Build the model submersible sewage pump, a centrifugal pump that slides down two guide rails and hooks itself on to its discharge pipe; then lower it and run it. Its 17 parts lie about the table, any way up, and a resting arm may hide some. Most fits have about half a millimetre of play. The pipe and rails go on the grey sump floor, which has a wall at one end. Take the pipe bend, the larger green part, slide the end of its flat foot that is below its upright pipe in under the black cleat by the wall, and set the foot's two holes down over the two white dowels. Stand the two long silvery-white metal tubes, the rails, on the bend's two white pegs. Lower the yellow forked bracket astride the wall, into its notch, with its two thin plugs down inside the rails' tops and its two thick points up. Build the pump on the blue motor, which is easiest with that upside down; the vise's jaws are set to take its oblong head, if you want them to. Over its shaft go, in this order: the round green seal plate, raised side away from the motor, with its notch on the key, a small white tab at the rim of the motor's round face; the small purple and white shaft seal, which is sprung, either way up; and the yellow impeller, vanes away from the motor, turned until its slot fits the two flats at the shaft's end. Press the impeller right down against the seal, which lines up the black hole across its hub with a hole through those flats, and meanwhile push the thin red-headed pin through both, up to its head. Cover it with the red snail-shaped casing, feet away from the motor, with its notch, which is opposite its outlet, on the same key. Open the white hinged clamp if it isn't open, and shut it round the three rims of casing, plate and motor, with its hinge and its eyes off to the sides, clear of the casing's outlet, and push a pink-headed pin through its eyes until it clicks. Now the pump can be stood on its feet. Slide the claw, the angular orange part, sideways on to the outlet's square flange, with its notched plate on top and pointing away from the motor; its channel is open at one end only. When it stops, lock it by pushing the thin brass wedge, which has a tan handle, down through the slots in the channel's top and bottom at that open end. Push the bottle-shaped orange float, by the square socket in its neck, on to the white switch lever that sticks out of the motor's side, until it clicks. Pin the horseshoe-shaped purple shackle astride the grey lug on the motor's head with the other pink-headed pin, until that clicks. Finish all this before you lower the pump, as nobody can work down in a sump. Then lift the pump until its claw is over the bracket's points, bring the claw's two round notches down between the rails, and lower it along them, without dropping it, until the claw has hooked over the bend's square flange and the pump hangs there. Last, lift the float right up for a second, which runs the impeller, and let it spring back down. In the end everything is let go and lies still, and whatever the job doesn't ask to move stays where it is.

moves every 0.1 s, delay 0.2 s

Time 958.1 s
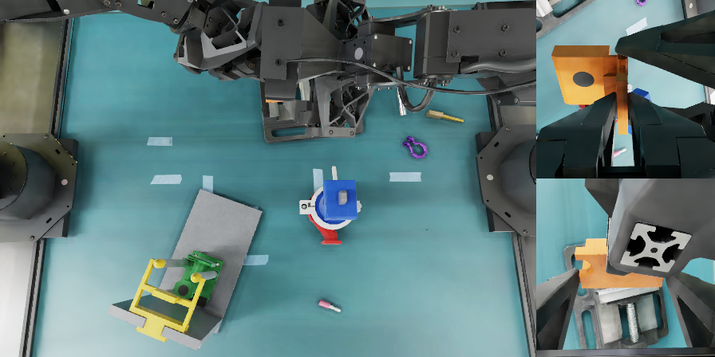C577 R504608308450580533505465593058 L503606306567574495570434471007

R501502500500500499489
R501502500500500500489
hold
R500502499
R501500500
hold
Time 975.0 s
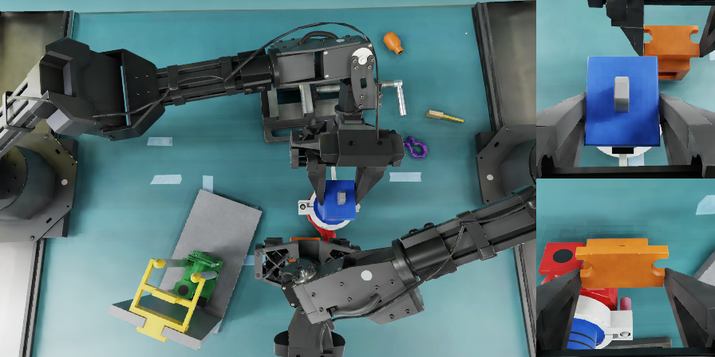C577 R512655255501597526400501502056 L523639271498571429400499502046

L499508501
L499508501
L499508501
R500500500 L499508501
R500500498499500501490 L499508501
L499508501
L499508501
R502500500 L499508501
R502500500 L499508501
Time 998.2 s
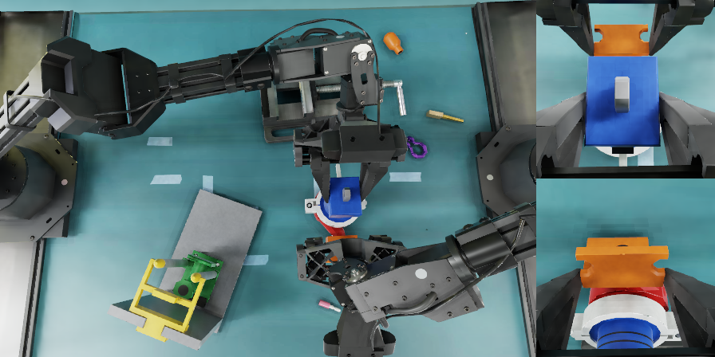C577 R528655256505596527400506497056 L526639272502571429400502499046

R506501498 L492508497500502505490
R506501498500501502490 L492508497500502505490
R506499499500501503490 L491508497500502505490
R505500500 L491508497500502505490
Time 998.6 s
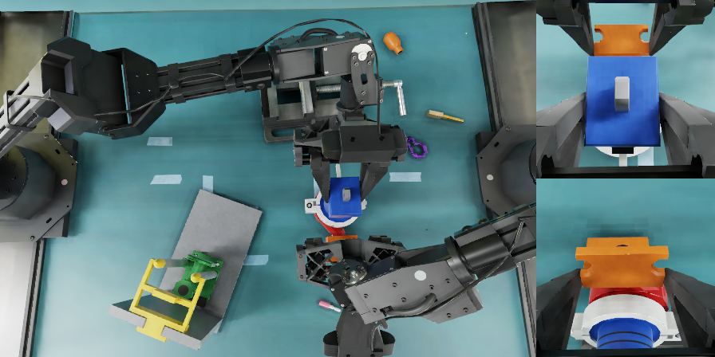C577 R528655256505596527400506497056 L526639272502571429400502499046

R505500500 L491508497500502504490
R504500501500501498490 L491507497500502504490
R504500501500501496490 L491507496501503505490
R504501501500502495490 L491508496501503505490
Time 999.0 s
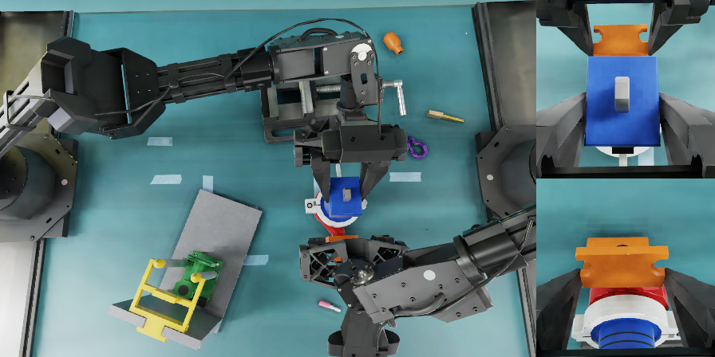C577 R528655256502596527400503496056 L526639272502571429400502499046

R503502500500502493490 L491508496500503505490
R503502499500502494490 L490508496500503505490
R503503499500502496490 L490508496500503505490
R504502499500501498490 L490508496500503505490
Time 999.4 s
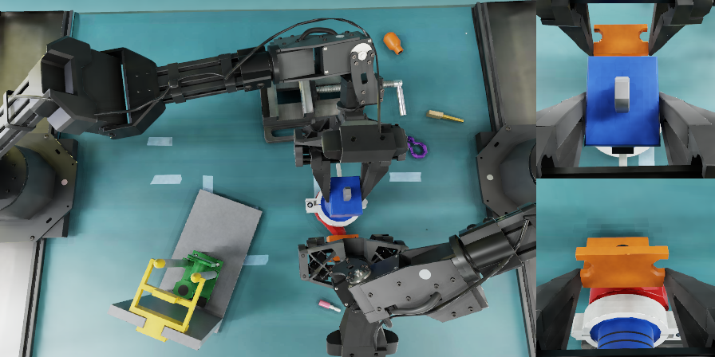C577 R528655256504596527400505496056 L526639273502571429400502499046

R505502499500501500490 L491508496500502505490
R504501499 L491508496500502505490
R504501499 L491508496500502505490
R504501498 L491508496500502505490
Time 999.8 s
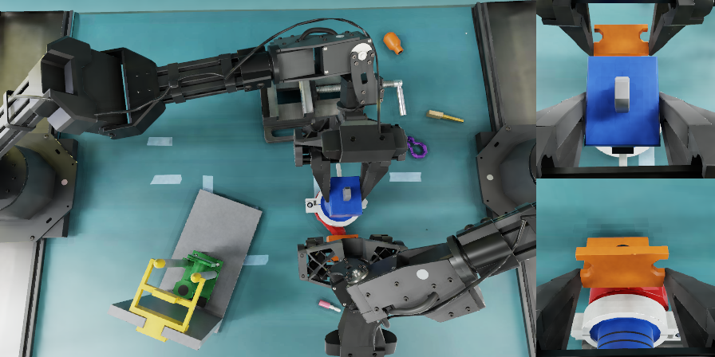C577 R528655256505596527400506496056 L526639273502571429400502499046

R504501499 L491508496500502505490
R504501499 L491508496500502505490
R503501499 L491508496500502505490
R503501499 L491508496500502505490
R504501499 L491508496500502505490
R504501499 L491508496500502505490
R504501499 L491508496500502505490
R503501499 L491508496500502505490
R503501499 L491508496500502505490
R503501499 L491508496500502505490
R501500499 L491508496500502505490
R499500500500500500490 L491508496500502505490
L491508496500502505490
L491508496500502505490
L491508496500502505490
L491508496500502505490
L491508496500502505490
L491508496500502505490
L491508496500502505490
L491508496500502505490
L491508496500502505490
L491508496500502505490
L491508496500502505490
L491508496500502505490
L491508496500502505490
R500500500500500500517 L491508496500502505490
R500500500500500500517 L491508496500502505490
R499500500500500500512 L491507496500502505490
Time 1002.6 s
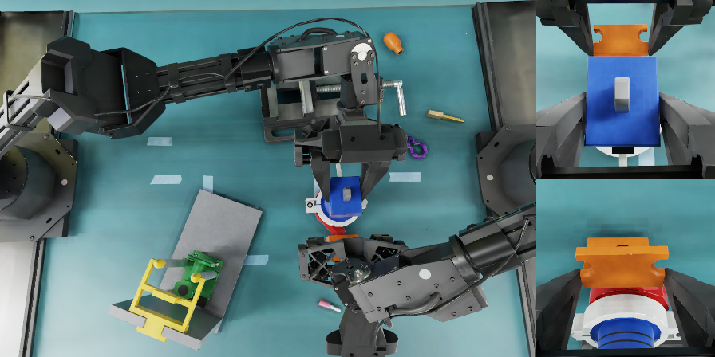C577 R528655256504596527400505496056 L526639273502571429400502499046

R496499499 L492508496500502504490
R496499499 L493508496500502504490
R496499499 L493507496500502504490
R497499500 L493507496500502504490
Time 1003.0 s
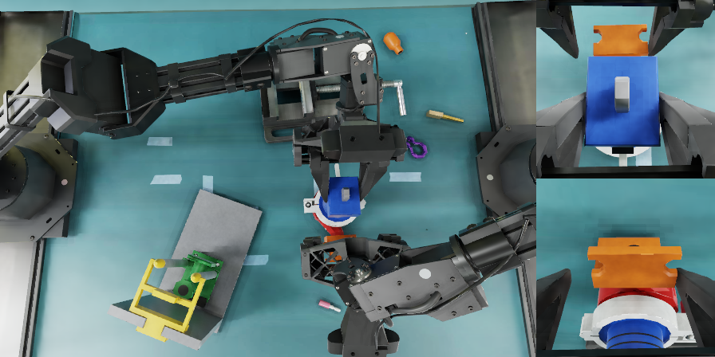C577 R529656257505596527400507497072 L525639273501571429400501499046

R497499500 L493508496500502504490
R498500499 L494508496500502503490
R498500499 L494508496500502503490
R498499500 L494507496500502503490
L495507496500502503490
L495507496500502503490
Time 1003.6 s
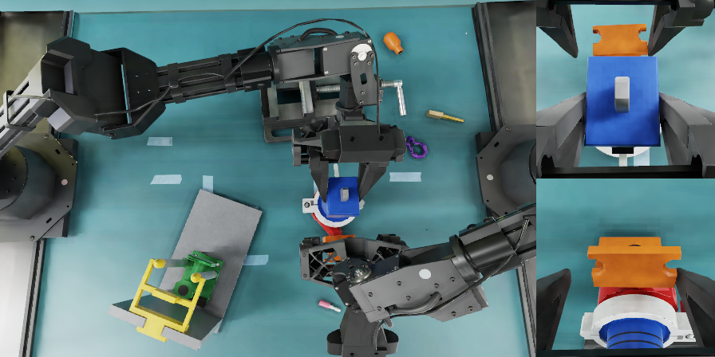C577 R529655256505596527400506497072 L525639272500571429400500500046

L495508497500501503490
L495508497500501503490
L495507497500501503490
L495507497
L495507497
L495507497501501503490
L495507497
L495507497
L496507497
L496507497
L495507497
R500494498 L495507497500501503490
R500487496 L495507497
R500475493 L495507497
R499465491 L495507497
R512463486497501506500 L495507497
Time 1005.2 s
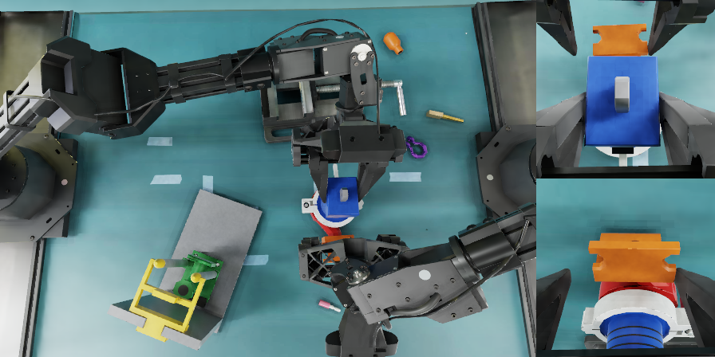C577 R529654256505596528400507497072 L524639272500571429400500500046

R524466485494504511500 L496507497
R536478486491506513491 L496507497
R541489488489506514491 L495507497
R535497492491505511495 L496507497
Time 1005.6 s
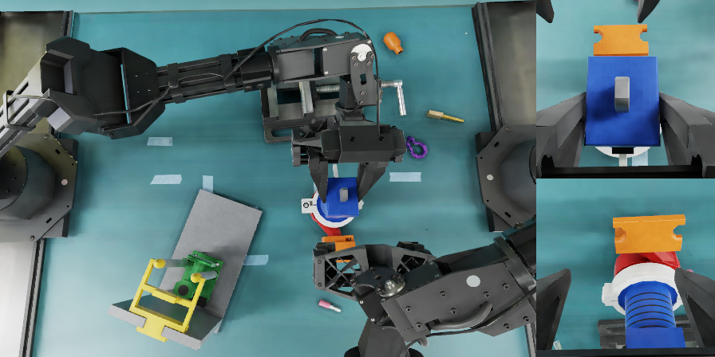C577 R533643252500597524400500501071 L524639272500571429400500500046

R536500496489507511495 L496507497
R539502501487509511500 L496507497
R529502501490507508500 L496507497
R525503508490509507500 L496507497
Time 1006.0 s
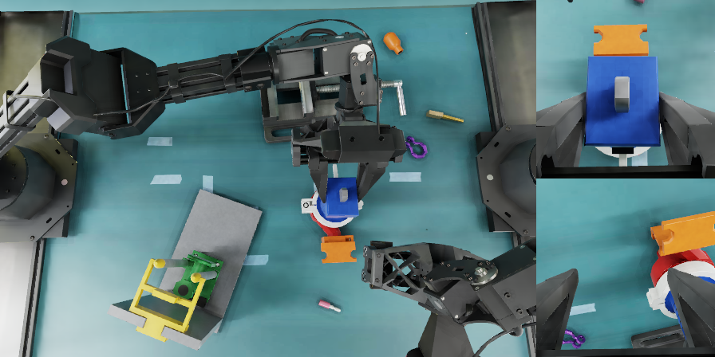C577 R544641250489598514401488508062 L524639272500571429400500500046

R527506516488513506500 L496507497
R526507526487517507493 L496507497
R522507532488520506493 L496507497
R517508536489522505492 L496507497
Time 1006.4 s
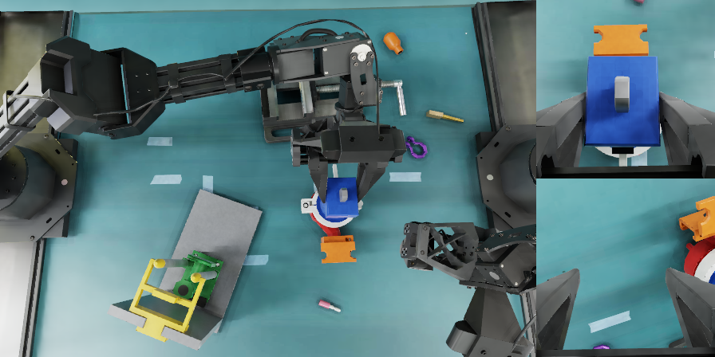C577 R555641252480598502404480521060 L524639272500571429400500500046

R515509536490522504495 L496507497
R513510536491523503494 L496507497
R511509535492523504500 L496507497
R510509533493523504495 L496507497
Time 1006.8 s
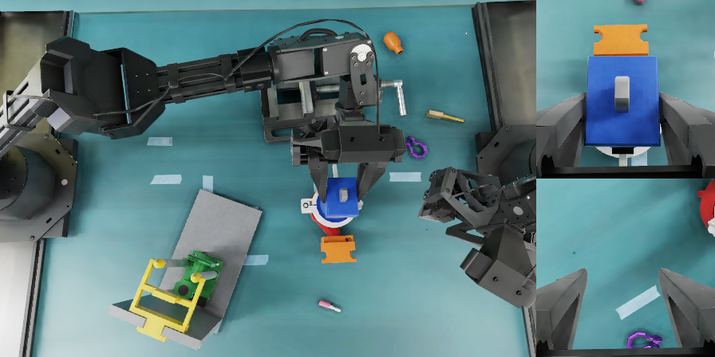C577 R562642265471596494416478549049 L524639272500571429400500500046

R510509532493523504500 L496507497
R510509531493523504495 L496507497
R510509531494523505500 L496507497
R509509529495523505495 L496507497
